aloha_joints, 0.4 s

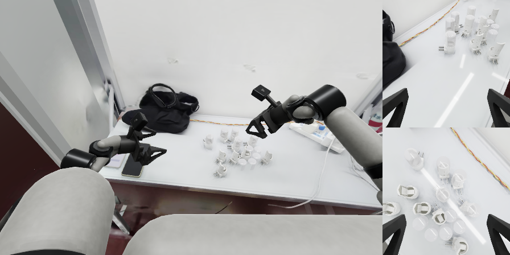R joints -7 45 -10 -131 15 69 -36, 527 -169 181, 42 39 -82, 69 -72 1, 89. L joints 22 49 11 -126 22 15 -54, 474 172 145, 44 -79 -43, -87 -49 0, 89. Torso joints 650. Base. Camera 60 61 645, 70 0 -72, 0 -100 1
[0.389, 0.863, 0.197, -2.191, 0.384, 0.258, -0.939, 0.99, -0.126, 0.789, -0.167, -2.280, 0.260, 1.201, -0.628, 0.99, 0.650, 0.000, 0.000, 0.000]

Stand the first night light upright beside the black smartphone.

[0.389, 0.863, 0.197, -2.191, 0.384, 0.258, -0.938, 0.99, -0.126, 0.789, -0.167, -2.280, 0.260, 1.201, -0.628, 0.99, 0.650, 0.017, -0.003, 0.007]
